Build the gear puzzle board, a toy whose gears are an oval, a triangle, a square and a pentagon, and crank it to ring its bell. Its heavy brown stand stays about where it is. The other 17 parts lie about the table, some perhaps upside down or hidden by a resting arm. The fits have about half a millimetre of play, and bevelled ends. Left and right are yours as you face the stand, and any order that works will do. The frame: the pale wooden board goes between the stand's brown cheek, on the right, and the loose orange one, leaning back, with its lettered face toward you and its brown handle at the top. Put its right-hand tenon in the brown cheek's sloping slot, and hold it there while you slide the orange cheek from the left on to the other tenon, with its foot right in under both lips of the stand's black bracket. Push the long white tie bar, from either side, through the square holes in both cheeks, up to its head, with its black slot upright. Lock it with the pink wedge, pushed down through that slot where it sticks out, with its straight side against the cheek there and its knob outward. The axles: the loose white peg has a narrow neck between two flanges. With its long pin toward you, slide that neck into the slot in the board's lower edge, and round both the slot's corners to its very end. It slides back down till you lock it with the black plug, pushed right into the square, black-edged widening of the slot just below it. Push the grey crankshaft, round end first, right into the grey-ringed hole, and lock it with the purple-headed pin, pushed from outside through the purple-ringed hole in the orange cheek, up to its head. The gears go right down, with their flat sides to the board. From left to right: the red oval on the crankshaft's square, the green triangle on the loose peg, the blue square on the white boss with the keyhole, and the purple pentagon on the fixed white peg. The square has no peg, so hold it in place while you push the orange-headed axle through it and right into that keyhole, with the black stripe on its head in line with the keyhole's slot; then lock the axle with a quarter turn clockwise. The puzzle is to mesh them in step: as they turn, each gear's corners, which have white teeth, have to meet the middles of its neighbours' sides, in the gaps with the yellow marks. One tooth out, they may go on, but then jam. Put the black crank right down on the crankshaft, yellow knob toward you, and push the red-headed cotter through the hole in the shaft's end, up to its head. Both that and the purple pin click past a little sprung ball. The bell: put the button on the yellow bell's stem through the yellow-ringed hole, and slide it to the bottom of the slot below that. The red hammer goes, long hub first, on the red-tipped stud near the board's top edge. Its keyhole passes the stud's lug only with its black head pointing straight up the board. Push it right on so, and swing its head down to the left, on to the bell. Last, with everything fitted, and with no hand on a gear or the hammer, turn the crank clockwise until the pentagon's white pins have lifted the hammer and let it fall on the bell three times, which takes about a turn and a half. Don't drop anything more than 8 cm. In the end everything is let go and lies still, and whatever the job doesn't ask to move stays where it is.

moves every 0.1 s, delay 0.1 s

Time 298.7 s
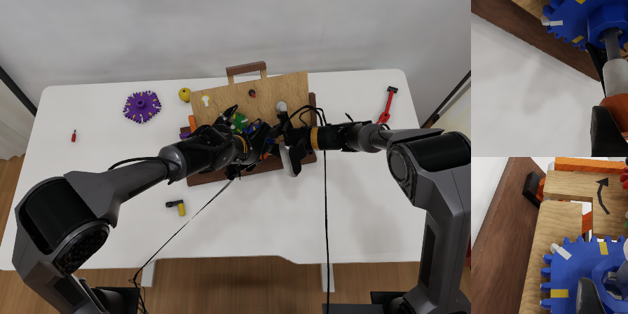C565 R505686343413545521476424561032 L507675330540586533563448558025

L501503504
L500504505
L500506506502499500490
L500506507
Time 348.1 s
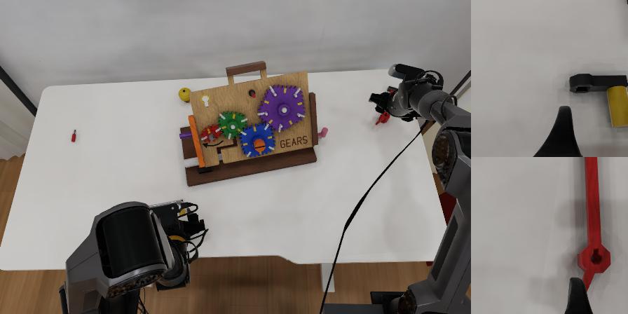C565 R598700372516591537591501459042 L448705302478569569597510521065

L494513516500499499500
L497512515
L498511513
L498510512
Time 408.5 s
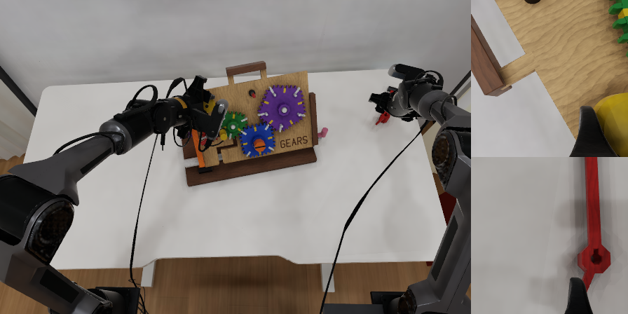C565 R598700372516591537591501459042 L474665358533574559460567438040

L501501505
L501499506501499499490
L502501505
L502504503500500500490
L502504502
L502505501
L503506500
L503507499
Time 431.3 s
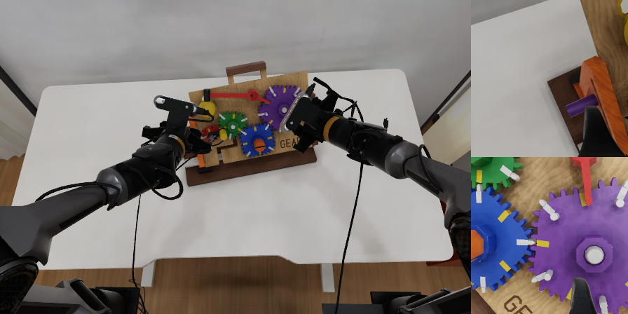C565 R526664350459563566555459573039 L463662341498571571595524479034

R524513492491514502500 L537495497504507513500
R527514491490516503500 L538499493503507515500
R529515490489518504500 L537504490503507518500
R525513492491515503500 L529504491503506515500
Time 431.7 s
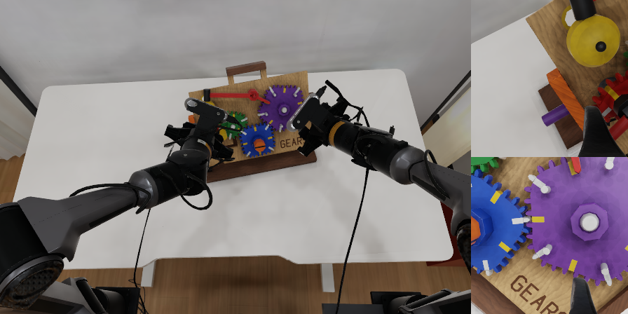C565 R532667347466567566567469567039 L475663338492568573588539472034

R527514490491517503500 L527505489503506514500
R530515488490519504500 L527505487503506515500
R533516485489521504500 L521502491503505511500
R535516484488523505500 L512499496503503506500
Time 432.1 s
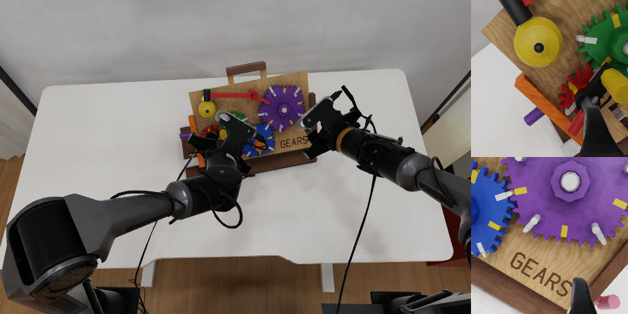C565 R539670343474571565580478556039 L483667333487566574578553467034

R535516482489524505500 L504496500503501502500
R535516481489524505500 L503495502
R535516481490524505500 L503495501
R534515480490525505500 L504495501
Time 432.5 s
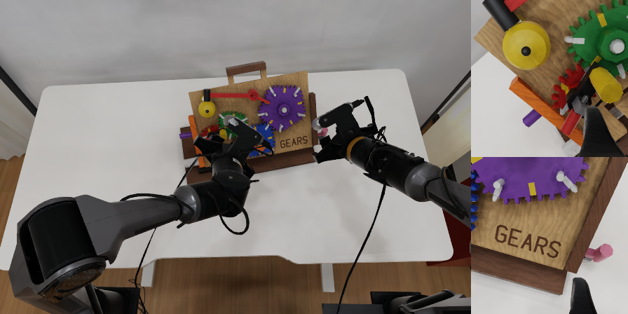C565 R548673338484576562592490537039 L484666333486565575577555467034

R533514480491524504500 L503496501
R530513482493520502500 L502497501
R526511484494517501500
R519509489496511500500
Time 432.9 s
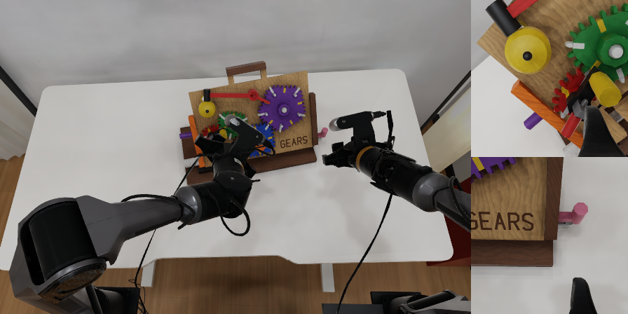C565 R555675333493580560599498514039 L484666333486564576577555468034

R517508491497509499500
R517507491497508499500
R517507491497508499500
R517507491497508498500
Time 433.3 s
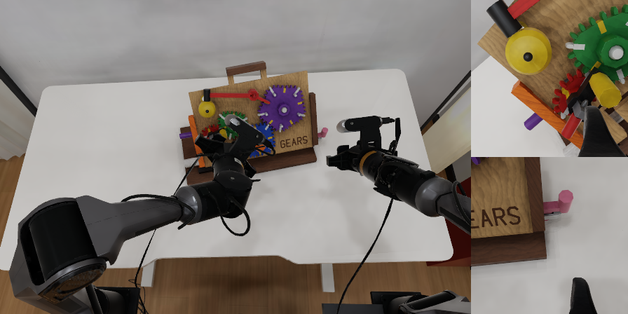C565 R558676331495581559600501507039 L484665333486564576577555468034

R516507490496508498500
R516507490496508499500
R515507491497507498500
R513507492497506498500
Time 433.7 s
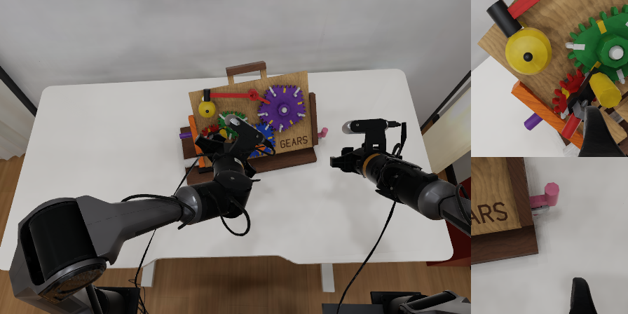C565 R560677329498582558600502500039 L484665333486564576577555468034

R511506494498504498500
R509504496498502497500
R509504496498501497500
R509504496498502497500
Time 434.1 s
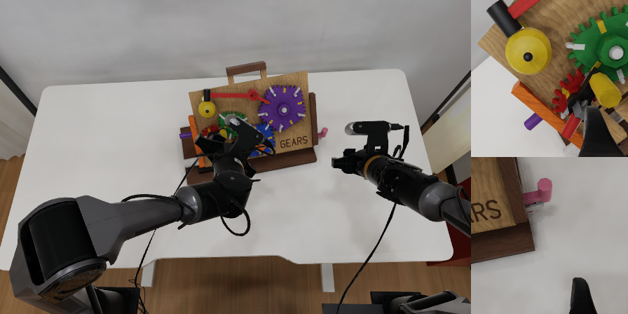C565 R561677328499582557600503498039 L484665333486564576577555468034

R508504497498502498500
R507504497
R505503498
R503502498
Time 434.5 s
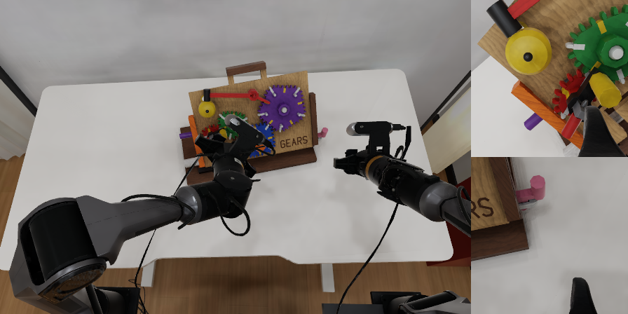C565 R562678328501583556600501497039 L484665333486564576577555468034

hold
hold
hold
hold
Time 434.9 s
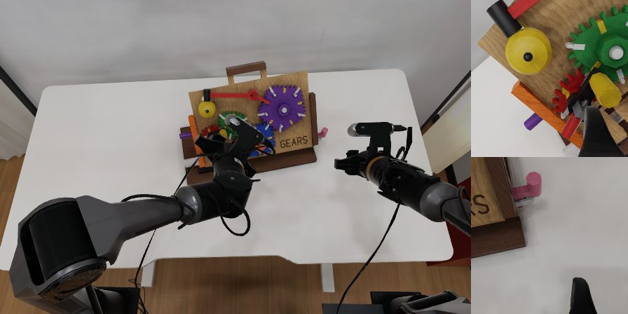C565 R563678327501583556600501496039 L484665333486564576577555468034

L498505507
L497509513499499500500
L496511516
L497511515
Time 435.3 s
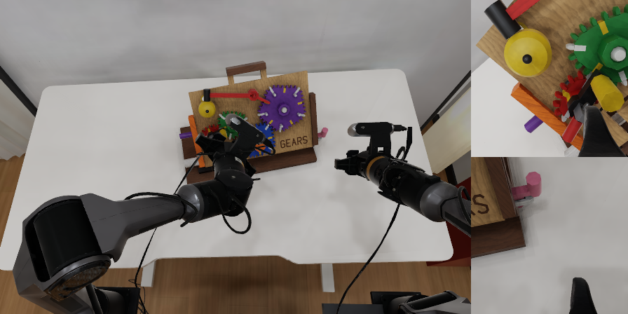C565 R563678327501583556600501497039 L483667336485564576577556468034

L498510513
L500508511
L500507510
L500505507
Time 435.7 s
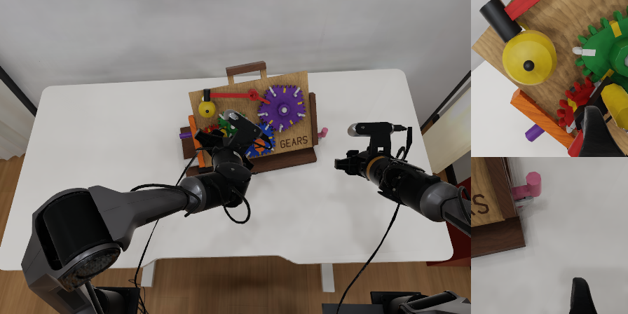C565 R563678327501583556600501497039 L483670339484564575576556468034

L500505507
L500506508
L499506508
L499505506
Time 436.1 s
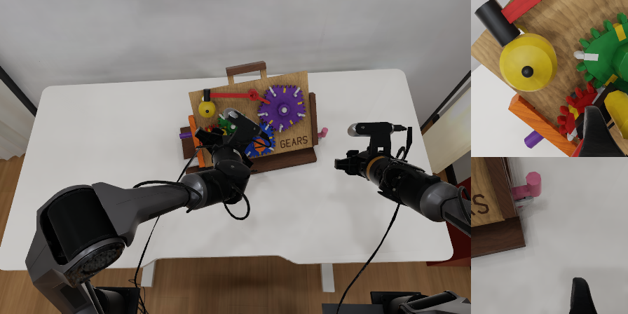C565 R563678327501583556600501497039 L482672341485564576576556468034

L500503504
L501502503
L501501502
L501501502500500498495
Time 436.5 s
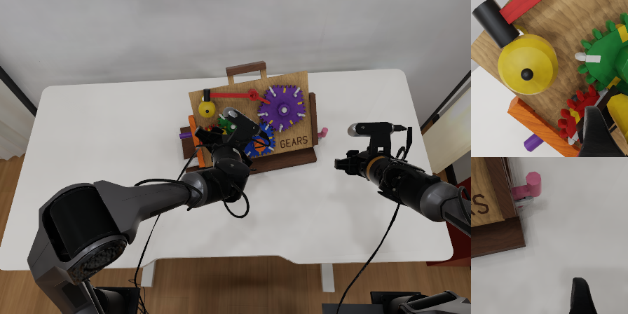C565 R563678327501583556600501497039 L482672342485564576577556468034

L501501501500500498495
L500501501500500499495
L500501500500500500495
L499501500500500500495
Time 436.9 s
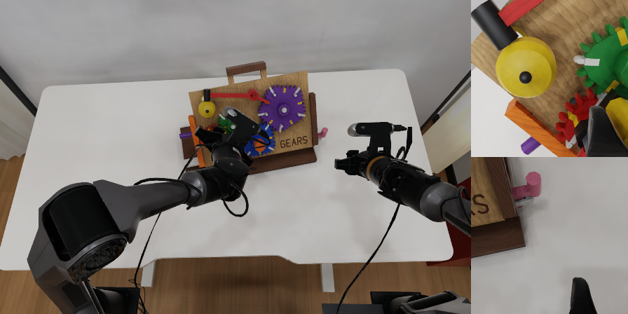C565 R563678327501583556600501497039 L483672342486564576577555468027

L499501500500500500495
L499501499500500500495
L499500499500500500495
L499501499500500501495
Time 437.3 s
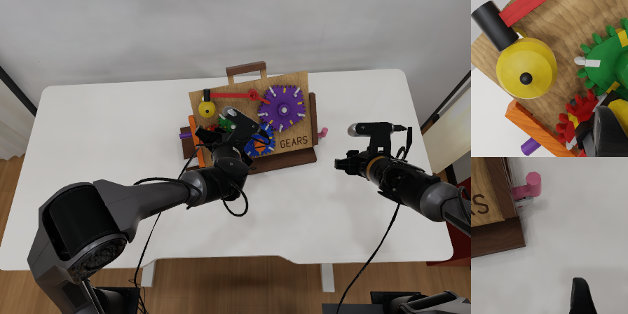C565 R563678327501583556600501497039 L483672343486564576578555468021

L499501499500500501495
L499500499500500501495
L499500499500500500495
L499501499500500501495
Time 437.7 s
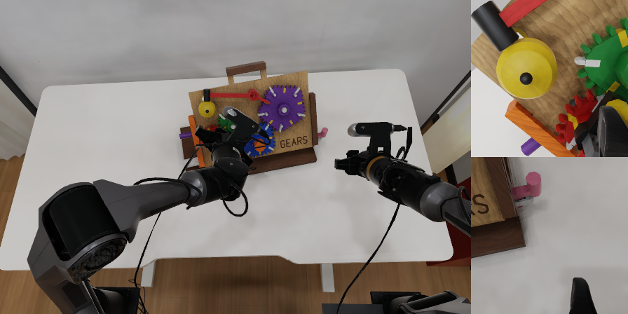C565 R563678327501583556600501497039 L483672343486564576578555468016

L500500499500500500495
L500500499500500500508
hold
hold
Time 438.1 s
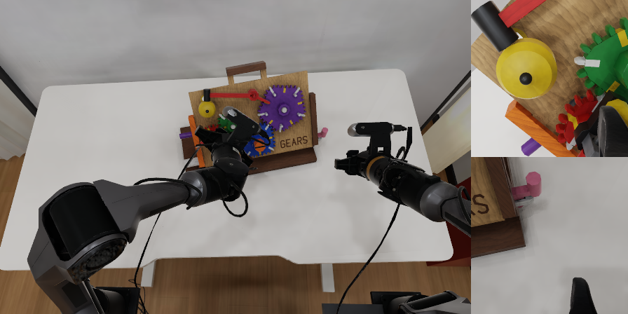C565 R563678327501583556600501497039 L483672343486564576577555468017

hold
L502507495498500500500
L505515491
L504518491
L500519492
